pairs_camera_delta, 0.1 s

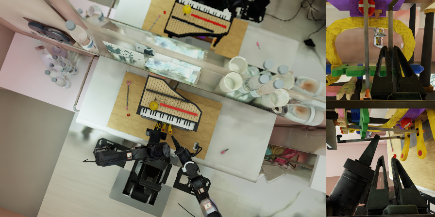R 56 160 1075, -48 -84 27, 22 18 96, 8. L -19 77 1086, 23 -79 57, -96 -26 3, 5. Camera 1296, 0 -6 -100

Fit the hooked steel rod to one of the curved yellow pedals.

R: position x=+0 y=+0 z=+0 rotation rx=+0.0 ry=+0.0 rz=-0.1 grip=-1 | L: position x=+0 y=-2 z=-1 rotation rx=-0.2 ry=+0.2 rz=+0.0 grip=-5
